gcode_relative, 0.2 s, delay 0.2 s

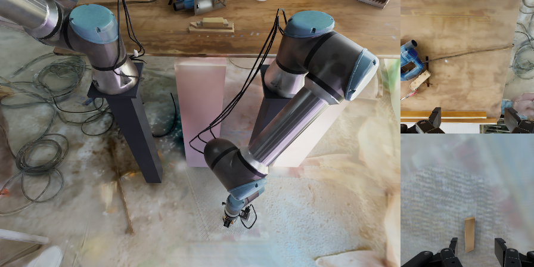R -260 -160 -769, 1 0 -100, -92 40 -1, 54. L 375 350 406, 45 0 -89, 0 100 0, 88. Camera -616 -16 607, 55 2 -84, 3 -100 0

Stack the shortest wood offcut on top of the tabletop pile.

T1 G91 G1 X0.0 Y0.0 Z0.0 A0.0 B0.0 C0.0 S54.3
